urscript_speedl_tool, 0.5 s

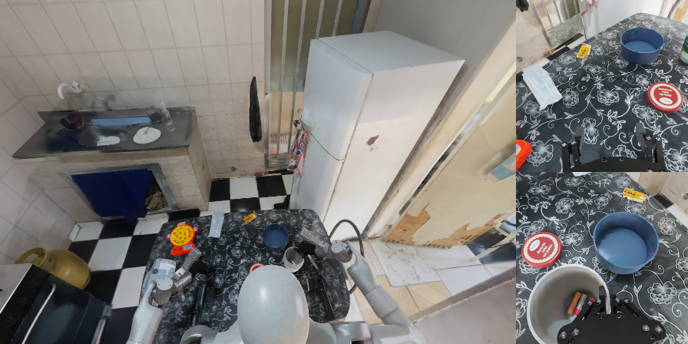R 182 1106 521, -67 64 38, 46 -6 89, 5. L -258 1074 441, 51 53 68, 80 0 -61, 71. Camera 1257, -1 71 70, 100 2 0

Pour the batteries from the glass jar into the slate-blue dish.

speedl(in_tool([0.081, 0.021, -0.039, -0.19, -0.05, -0.29]), a=5) # right
rq_move(255) # right
speedl(in_tool([0.000, 0.000, 0.000, 0.00, 0.00, 0.00]), a=5) # left
rq_move(2) # left
